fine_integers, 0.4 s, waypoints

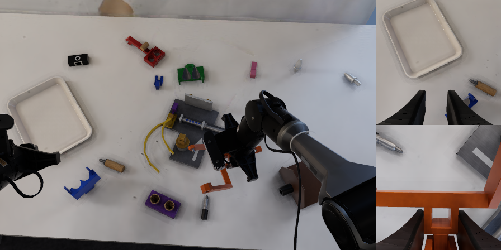R 287 -83 81, -7 22 -97, 93 37 2, 30. L 220 330 243, 56 11 -82, 16 -99 -3, 21. Camera -1 -14 873, 43 4 -90, 6 -100 -2
28690,-8334,8110,-16517,-24435,-2128,2984,21984,32978,24298,-29188,-2163,-9101,2098

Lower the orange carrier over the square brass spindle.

31393,-4098,10169,-19669,-22161,-2192,0,22936,33101,24780,-29061,-2202,-9483,2070
